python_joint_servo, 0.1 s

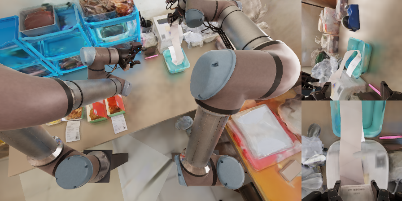R joints 90 -54 68 -127 -84 -14, 826 -145 226, 40 11 -91, -27 96 0, 56. L joints 67 -68 122 -199 -120 -70, 586 54 203, 46 -74 -49, -26 41 -87, 87. Camera 81 16 777, 37 -1 -93, 0 -100 2
right.servo_j([1.567, -0.948, 1.190, -2.219, -1.458, -0.248])
right.gripper.move(0.056)
left.servo_j([1.164, -1.187, 2.127, -3.474, -2.096, -1.230])
left.gripper.move(0.087)

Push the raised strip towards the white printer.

right.servo_j([1.560, -0.986, 1.294, -2.335, -1.438, -0.247])
right.gripper.move(0.017)
left.gripper.move(0.088)
